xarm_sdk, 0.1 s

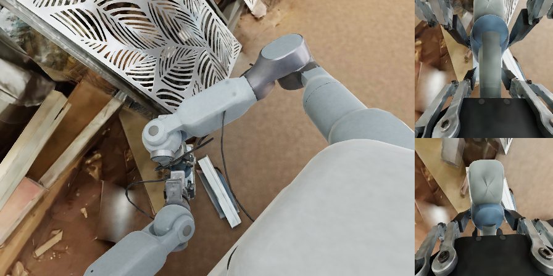R 358 -58 163, -8 -3 -100, -68 -73 7, 73. L 323 -25 148, 38 -36 -86, -68 -73 1, 49. Camera 127 53 1186, 22 -23 -95, -73 -69 0
right.set_servo_cartesian([357.7, -57.7, 163.4, 175.7, 2.0, -42.8])
right.set_gripper_position(616)
left.set_servo_cartesian([322.7, -24.7, 148.0, 179.6, -31.1, -42.6])
left.set_gripper_position(407)

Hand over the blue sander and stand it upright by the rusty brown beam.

right.set_servo_cartesian([357.6, -57.7, 163.3, 175.7, 2.1, -42.8])
right.set_gripper_position(270)
left.set_servo_cartesian([325.8, -27.6, 146.8, 179.7, -31.2, -42.8])
left.set_gripper_position(397)
